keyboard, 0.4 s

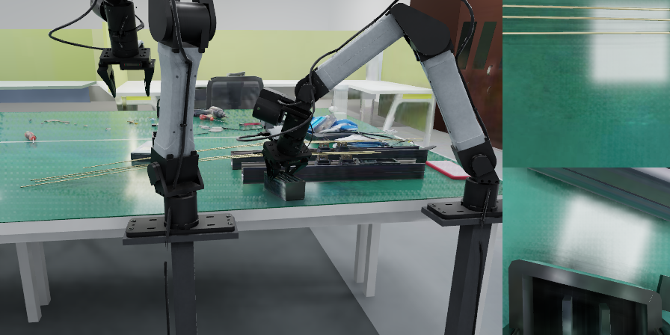R 69 301 1006, -20 87 45, 90 -2 44, 47. L -276 91 978, -4 94 33, 99 -1 14, 72. Camera 344, 0 27 96, 100 0 0

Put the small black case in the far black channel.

R> d1 r41 w1 x43 L> x1
